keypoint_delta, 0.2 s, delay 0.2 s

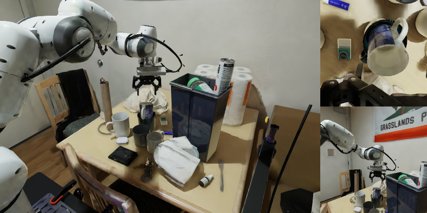R -73 451 930, -5 100 0, -98 -5 -18, 87. Camera 664, 0 49 87, 100 0 0

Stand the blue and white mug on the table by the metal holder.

R498507505497503503491497489
